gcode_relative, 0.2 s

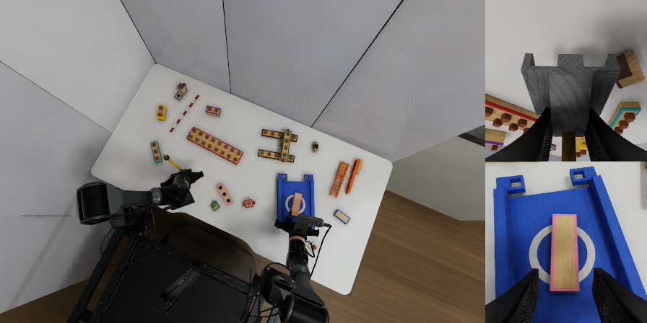R 269 -276 73, 69 13 -72, 20 -98 1, 44. L 229 203 80, 38 31 -87, -66 75 -2, 26. Camera 153 -96 1151, 20 10 -97, 42 -91 0

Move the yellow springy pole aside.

T1 G91 G1 X0.0 Y0.0 Z0.0 A0.0 B0.0 C0.0 S45.1
T2 G91 G1 X6.7 Y34.6 Z4.6 A-0.7 B0.6 C14.3 S0.0
